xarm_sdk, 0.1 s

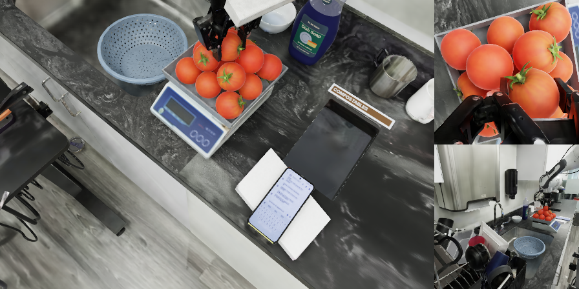R 501 -489 189, -3 -11 -99, -95 31 -1, 54. Camera 135 -717 672, 35 22 -91, 63 -78 6
arm.set_servo_cartesian([500.5, -489.1, 188.5, -179.5, -6.5, -108.4])
arm.set_gripper_position(520)

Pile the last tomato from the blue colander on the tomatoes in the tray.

arm.set_servo_cartesian([507.6, -491.7, 179.2, -178.7, -4.7, -107.6])
arm.set_gripper_position(139)
